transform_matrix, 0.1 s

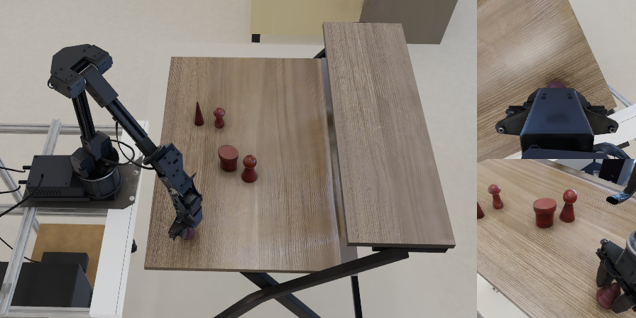R 199 -137 39, -1 1 -100, -53 -85 -1, 26. Camera 291 -684 1016, 2 59 -80, 100 -2 1
matrix: 0.846 -0.533 -0.009 0.199 -0.533 -0.846 0.015 -0.137 -0.015 -0.008 -1.000 0.039; gripper: 0.026

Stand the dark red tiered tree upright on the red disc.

matrix: 0.850 -0.526 0.000 0.213 -0.526 -0.850 -0.003 -0.113 0.001 0.003 -1.000 0.066; gripper: 0.000
